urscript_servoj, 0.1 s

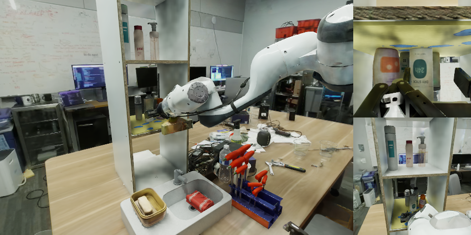R joints -55 56 69 -105 -142 147 99, 797 56 370, 91 -3 -42, 3 100 0, 59. Camera 73 432 596, 79 -55 -28, -57 -82 0
servoj([-0.9677, 0.9790, 1.2096, -1.8342, -2.4838, 2.5621, 1.7299])
rq_move(68)

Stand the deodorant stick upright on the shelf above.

servoj([-0.9664, 0.9829, 1.2068, -1.8237, -2.4824, 2.5716, 1.7243])
rq_move(69)
